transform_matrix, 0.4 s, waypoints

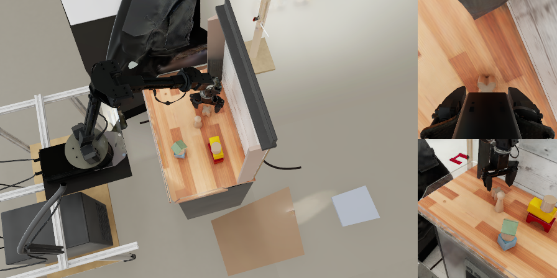R 348 55 49, 0 0 -100, 89 -46 0, 55. Camera 237 -371 1095, 8 29 -95, 96 -27 0
matrix: 0.461 0.887 -0.003 0.348 0.887 -0.461 0.002 0.055 0.001 -0.004 -1.000 0.049; gripper: 0.055

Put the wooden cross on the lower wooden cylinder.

matrix: 0.459 0.889 0.008 0.345 0.889 -0.459 0.001 0.054 0.004 0.007 -1.000 0.019; gripper: 0.042
